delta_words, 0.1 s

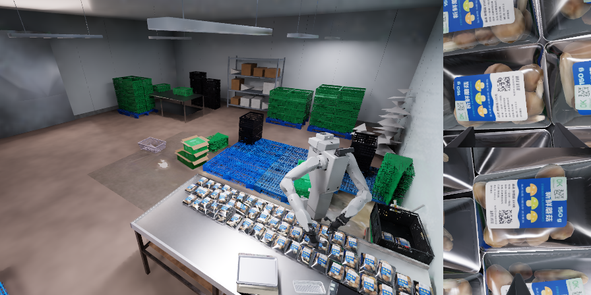R 808 1569 1197, 42 90 -11, -61 19 -77, 0. L 986 1571 1372, -41 91 10, 63 20 75, 53. Base. Camera 1727, 0 45 89, 100 0 0

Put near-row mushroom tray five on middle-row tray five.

R right 2 down 1 tipleft 1 L right 2 up 1 away 1 tipaway 0 open 1
